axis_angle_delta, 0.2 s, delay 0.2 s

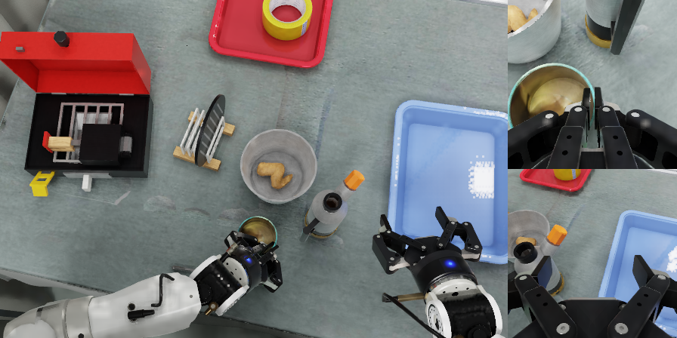R 393 -246 227, 77 28 -58, 34 -94 0, 87. L 320 -40 61, 50 -35 -79, -57 -82 0, 7. Camera 156 -42 1052, 30 6 -95, 21 -98 0

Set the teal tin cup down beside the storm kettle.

right position: 0.0 0.0 0.0; rotation: -0.91 0.33 0.25 0.1; gripper: 8.8
left position: 0.0 -0.1 -2.5; rotation: -0.63 0.78 0.05 0.2; gripper: 0.0
